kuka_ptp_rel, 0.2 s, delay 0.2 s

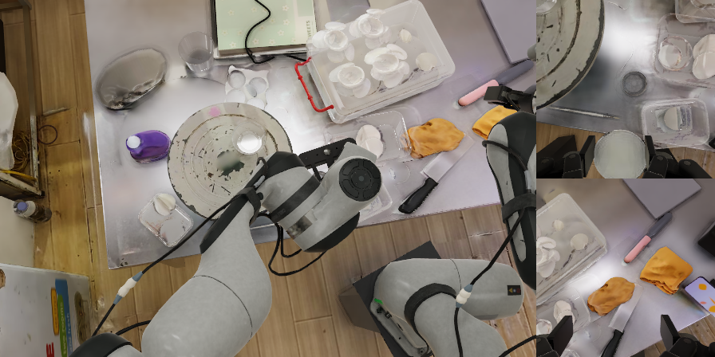R joints -30 -51 -21 -154 -16 124 6, 241 -607 350, 27 -20 -94, -71 -70 -5, 89. L joints -27 14 -39 -119 18 132 -68, 273 -226 189, 12 -4 -99, -16 -99 2, 56. Camera 143 -4 1302, 20 -11 -97, -47 -88 0

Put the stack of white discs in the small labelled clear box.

R: PTP_REL {A1 -0.13, A2 -0.10, A3 0.25, A4 -0.14, A5 -0.22, A6 0.18, A7 0.16}
R: GRIP(89.6)
L: PTP_REL {A1 -3.51, A2 3.84, A3 1.17, A4 5.12, A5 1.41, A6 -1.78, A7 -2.55}
L: GRIP(54.7)
